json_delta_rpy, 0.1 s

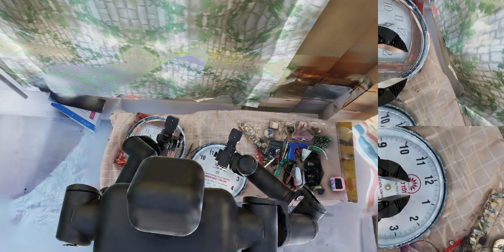R 294 -203 76, 15 -5 -99, -36 -93 -1, 24. L 389 34 145, 54 -14 -83, -29 -96 -3, 49. Camera 2 -45 1420, 32 1 -95, 6 -100 1

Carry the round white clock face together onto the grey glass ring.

{"right": {"position": {"x": -5.5, "y": -5.8, "z": 0.6}, "rotation": {"roll": -0.1, "pitch": -0.6, "yaw": 0.1}, "grip": 0.27}, "left": {"position": {"x": -6.1, "y": -1.2, "z": -3.9}, "rotation": {"roll": 1.4, "pitch": 1.7, "yaw": 0.1}, "grip": 0.42}}
